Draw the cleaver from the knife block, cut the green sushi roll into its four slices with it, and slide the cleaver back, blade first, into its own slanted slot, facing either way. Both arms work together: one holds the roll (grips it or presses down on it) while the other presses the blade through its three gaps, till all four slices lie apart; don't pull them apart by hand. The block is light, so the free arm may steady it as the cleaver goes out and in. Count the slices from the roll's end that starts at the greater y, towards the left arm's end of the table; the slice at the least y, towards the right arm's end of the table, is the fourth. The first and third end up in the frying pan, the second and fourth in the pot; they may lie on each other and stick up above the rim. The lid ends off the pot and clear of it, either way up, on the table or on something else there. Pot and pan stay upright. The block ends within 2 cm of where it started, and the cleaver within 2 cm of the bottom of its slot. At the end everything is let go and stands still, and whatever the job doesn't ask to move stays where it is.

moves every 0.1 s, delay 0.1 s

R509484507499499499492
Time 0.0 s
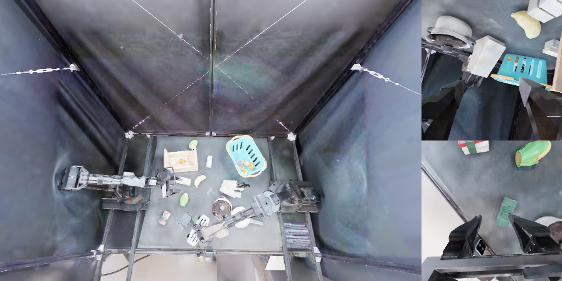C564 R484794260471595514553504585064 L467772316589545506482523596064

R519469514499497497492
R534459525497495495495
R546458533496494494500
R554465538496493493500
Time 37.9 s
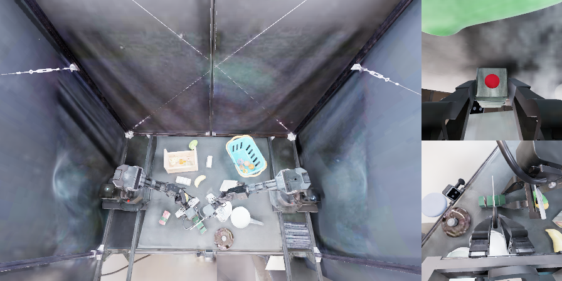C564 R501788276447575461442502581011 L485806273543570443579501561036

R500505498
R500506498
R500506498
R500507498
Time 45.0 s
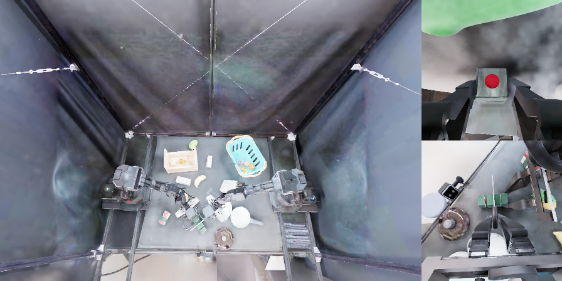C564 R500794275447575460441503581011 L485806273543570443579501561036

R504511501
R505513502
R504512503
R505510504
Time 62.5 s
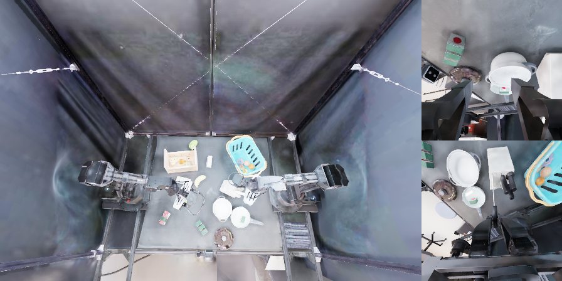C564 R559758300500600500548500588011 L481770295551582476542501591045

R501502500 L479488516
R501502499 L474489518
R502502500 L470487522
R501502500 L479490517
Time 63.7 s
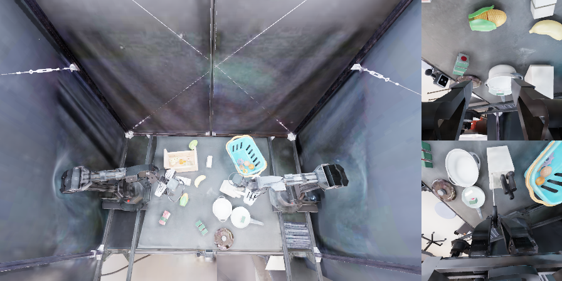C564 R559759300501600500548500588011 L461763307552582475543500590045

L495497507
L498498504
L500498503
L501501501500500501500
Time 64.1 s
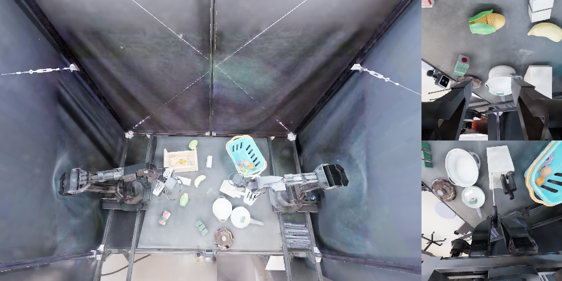C564 R559759300501600500548500588011 L459763308552581475544500590045

L502503501
L502503501
L502502501
L503501501
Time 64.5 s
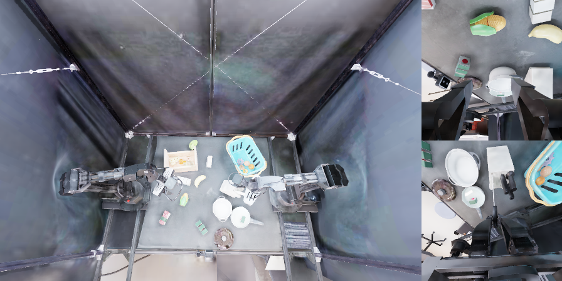C564 R559759300501600500548500588011 L458764308551582475544501590045

L503500501
L503500501
L503499501
L503500501
L503500501
L503500501
L503500501
L503500501
L503500501
L503499502
L503499501
L503500501
L503499501
L502500501
L502500501
L503499501
L503500500
L503499500
L503499501
L502500501
L502500501
L502500500
R494499502498500498490 L503500501
R488499504497500496490 L502500501
R483500507496501494490 L502500501
R483501507496501494490 L503499500
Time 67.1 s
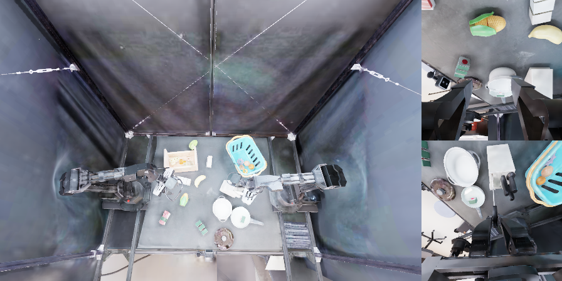C564 R558760301505600498547500588011 L459764308551582475544501590045

R483501506496500494490 L503499500
R483502506496500494490 L502499501
R483504507497500496490 L503499501
R482507507497500497490 L502499501
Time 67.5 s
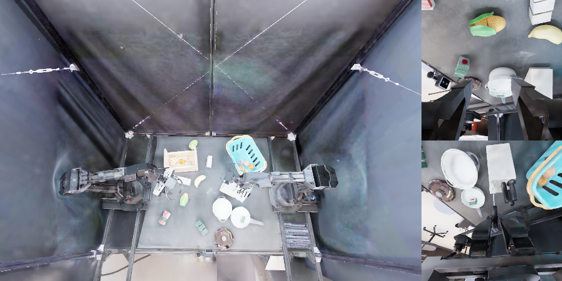C564 R553762303515599493548499588011 L459764308551582475543501590045

R482510507 L502500501
R483511507 L502499501
R487507505 L502499501
R488506504 L503499500
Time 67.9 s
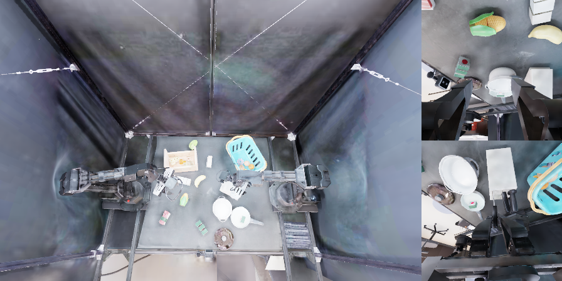C564 R549767306518598491548499588011 L459764308551582475543501590045

R489506504 L503499500
R489505504 L502499501
R491505503 L502499501
R492504502 L502499501
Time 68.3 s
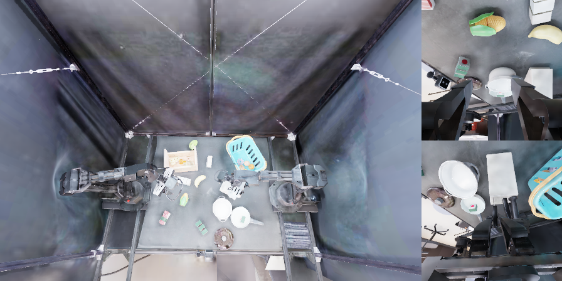C564 R546770306517598491548499588011 L459764308551582475543501590045

R493504502500499501490 L502499501
R494505503 L502499500
R494505503 L502499500
R495503502 L502499500
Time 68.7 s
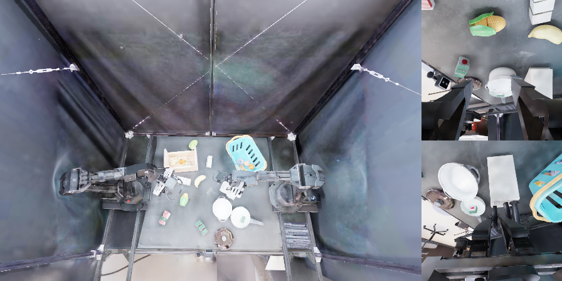C564 R545772307518598491547499588011 L459764308551582475543501590045

R496500501 L502499501
R497499501 L502499501
R498498501 L502499501
R498498501 L502499500
R498498500 L502499501
R498498501 L502499501
R498498501 L502499500
R498498501 L502499500
R498498501 L502499501
R498498501 L502499501
R498498501 L502499501
R498498501 L502499500
R498498500 L502499500
R499498500 L502499500
R499498500 L502498500
R498499500 L502499501
R498499500 L502499501
R499498500 L502499501
R499498500 L502499500
R498498500 L502498500
R498499500 L502499501
R498498499 L502499501
R499499500 L502499500
L502499501
L502499500
R500499500501500500514 L502499501
R500499500501500500511 L502499500
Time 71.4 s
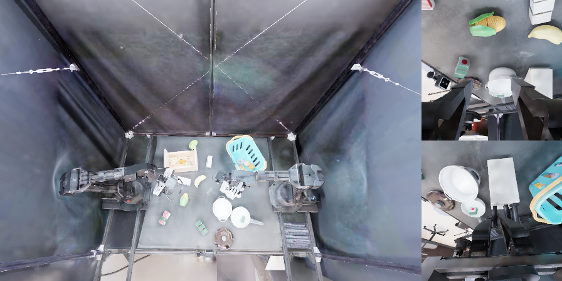C564 R545773307517598491547500588012 L459764308551582475543501590045

R499499500500500501508 L502499501
L502499500
L502499501
L502499500
R498489500 L502499500
R495478501500500502500 L502499500
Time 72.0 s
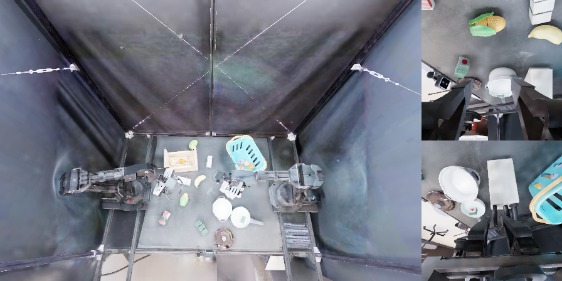C564 R544772307517598492547500588021 L459764308551582475543501590045

R494466502 L502499501
R494459503 L502498501
R479476483502504503500 L502499501
R464497462503507505500 L502499500
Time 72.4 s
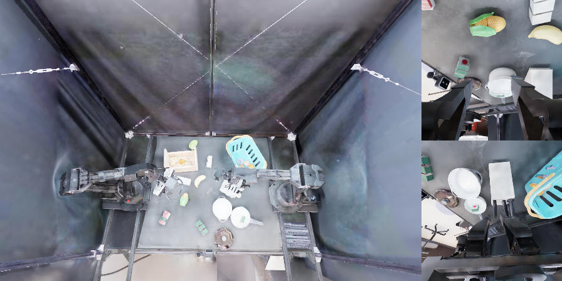C564 R542762308515598492548500588021 L459764308551582475543501590045

R454515443504508507500 L502499500
R450522435504507507500 L502499500
R448524435505508508500 L502499501
R449526437505509508500 L502499501
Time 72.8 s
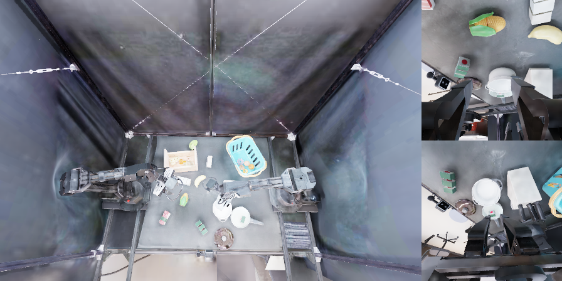C564 R526767290508600495558500581021 L459764308551582475543501590045

R450527438506509508500 L502499501
R450529439506509508500 L502498500
R452530441506509508500 L502499500
R454529443506509507500 L502498500
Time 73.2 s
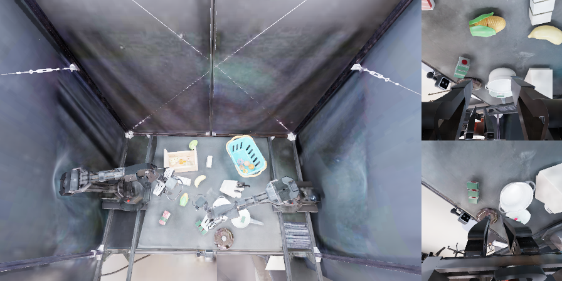C564 R507779266498600502569500572021 L459764308551582475543501590045

R468534459504506505500 L502498500
R481539477503504503500 L502498500
R490524491502502502500 L502498501
R494508497 L502498501
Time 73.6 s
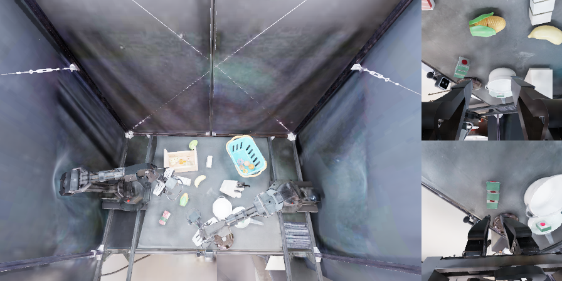C564 R499793255496600506574499568021 L459764308551582475543501590045

R497497499 L502498501
R498495499 L502498500
R499496499 L502498500
R499496499 L502498500
R499495499 L501498501
R499495499 L501498501
R499495499 L502498500
R499495498 L502498500
R500496498 L502498500
R499495498 L502498500
R499496498 L501498500
R499495498 L502497501
R500496498 L501498500
R499495498 L501498500
R499495499 L501498500
R499495498
R499495498 L501498500
R499495499 L501498500
R500496498 L501498500
R500496498 L501498500
R500496498 L501498500
R499495498
R500496498 L501498500
R499501499500502501535 L501498500
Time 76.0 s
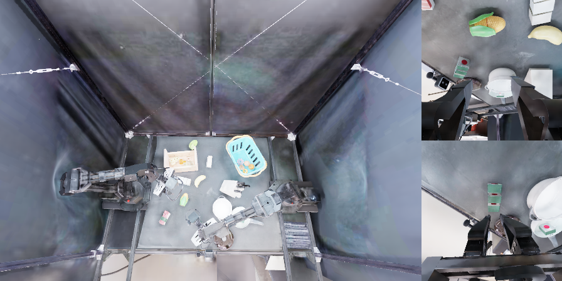C564 R498793256495600507574499567021 L459764308551582475543501590045

R497506501500504502535 L501498500
R497511500500504502523 L501498500
R499515501500504501505 L501498500
R500518502500503500500 L501498500
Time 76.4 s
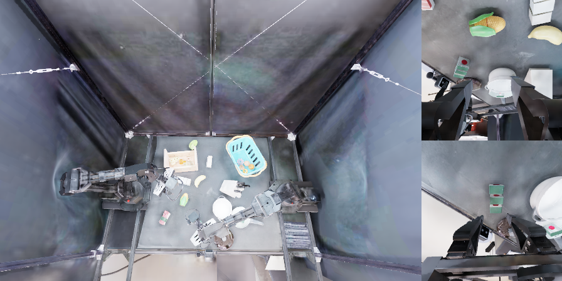C564 R497795255493600506577502564055 L459764308551582475543501590045

R501519502 L501498500
R502516502501502499500 L501499500
R503513502 L501498500
R503512503 L501498500
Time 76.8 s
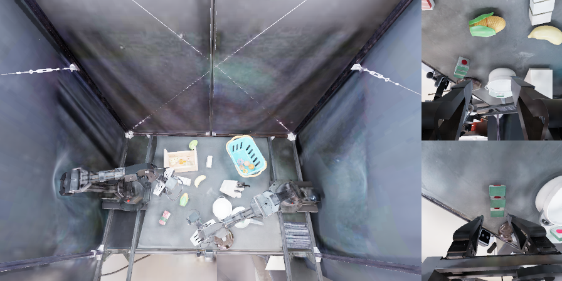C564 R497800255493600506578502563055 L459764308551582475543501590045

R503511502 L501498500
R503511502 L501498500
R503510502 L501498500
R503511502 L501498500
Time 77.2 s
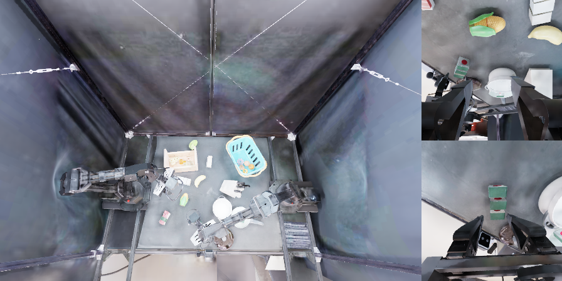C564 R497803255493600506578502562055 L459764308551582475543501590045

R503508502 L501498500
R504505502 L501498500
R503503502 L501498500
R503502502 L501498500
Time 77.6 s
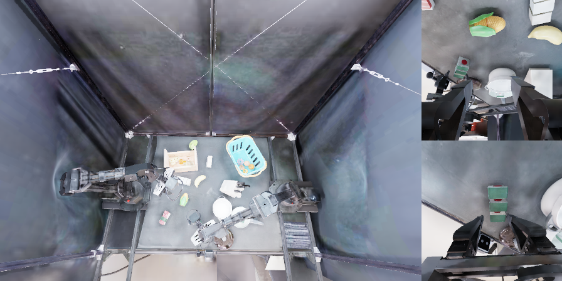C564 R497805255493600506578502562055 L459764308551582475543501590045

R503502502 L501498500
R503502502 L501498500
R503502502 L501498500
R503501502 L501498500
R503502502 L501498500
R502501501 L501498500
R502500501 L501498500
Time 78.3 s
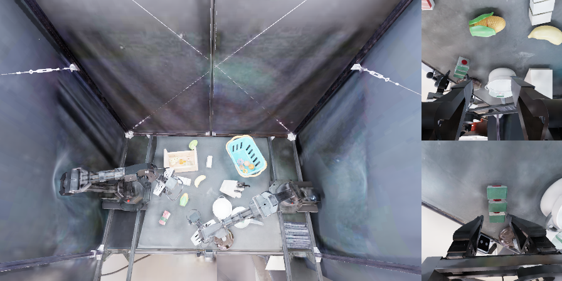C564 R497806255494600506578501562055 L459764308551582475543501590045

R502500501 L501498500
L501498500
R502500501 L501498500
L501498500
L501499500
R501500502 L501498500
R501500502 L501498500
L501498500
hold
L501498500
L501498500
L501498500
L501498500
L501498500
L501499500
R500498500500500499460 L501498500
R500498500500500500460
R499498499500500500460 L501498500
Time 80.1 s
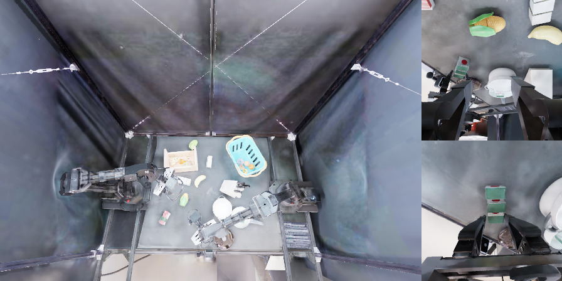C564 R498806256495600507578500562035 L459764308551582475543501590045

R498498499500500501466 L501498500
R498498499499499500466 L501498500
R498498499499500500466
R498498500
R498498499
R498498498
R498499499
R497480494499499502490
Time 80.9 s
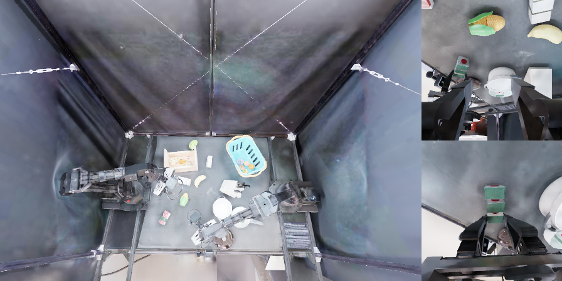C564 R498806256495600507578500562035 L459764308552582475543500590045

R497463491498499503490
R499447498499500504490
R503439505499501504490
R516448526501504504490
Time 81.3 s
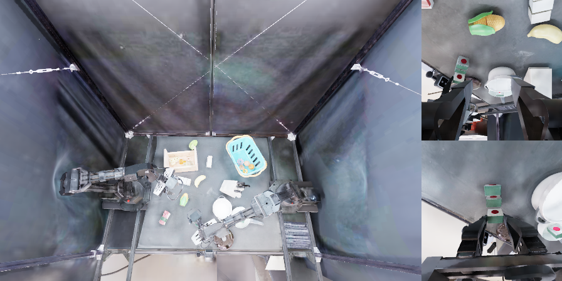C564 R499797256495600507579500561035 L459764308552582475543500590045

R526459544502507504490
R535474560504510504490
R539484568505511504490
R539497564505510503490
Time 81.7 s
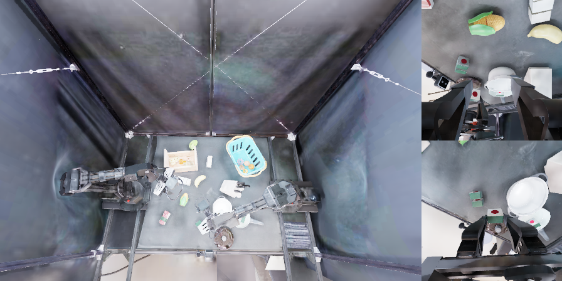C564 R510783274491599512585501553035 L459764308552582475543500590045

R538506559504510503490
R527526541503507501490
R516541525503504499490
R508545510
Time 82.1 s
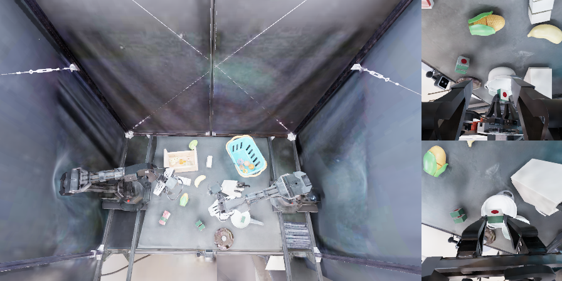C564 R520789290490598516590502544035 L459764308552582475543500590045

R504543504
R501535502
R502532501500499499490
R502521501
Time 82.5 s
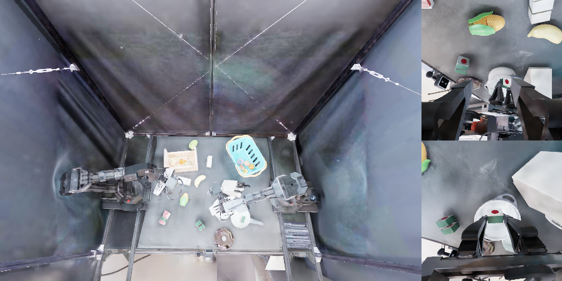C564 R520800291490598517590502544035 L459764308552582475543501590045

R502513501
R502508501
R502507502
R502507501
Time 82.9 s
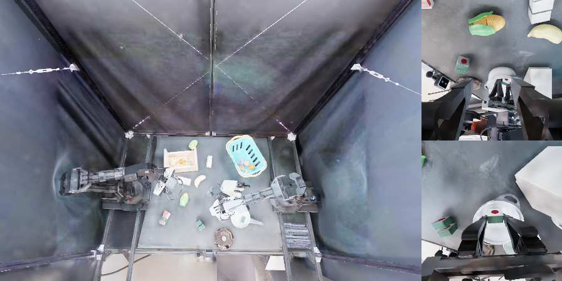C564 R520801290489598516589502545035 L459764308552582475543500590045

R502507501
R502507501
R502507502
R501505502
R501503501
hold
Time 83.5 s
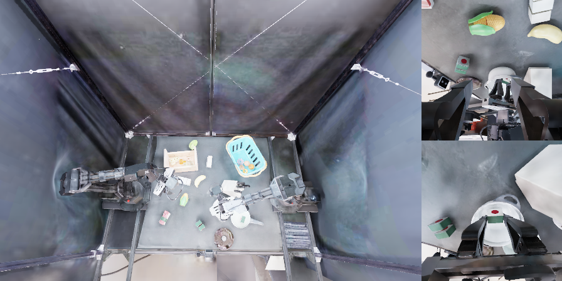C564 R521803291491598517590501545035 L459764308552582475543500590045

hold
hold
R501501500501500500514
R501501500501500499506
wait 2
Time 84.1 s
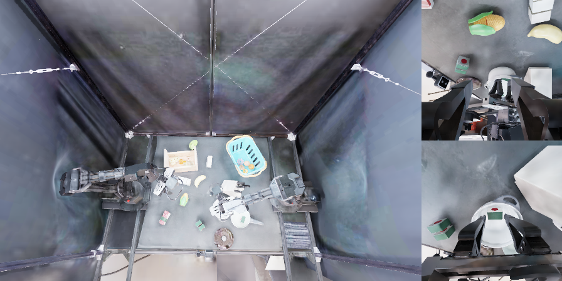C564 R521803291491598518590500544041 L459764308552582475543500590045

R499499499
R499499499
R498499499
R496488498499500502500
R494478498
R491458494498499504500
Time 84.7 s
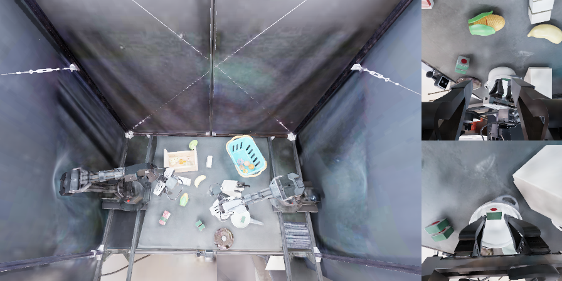C564 R521802291492598518590499544041 L459764308552582475543500590045

R489442491498498504500
R478446479498496502500
R469457466497493499500
R458474451496490498500
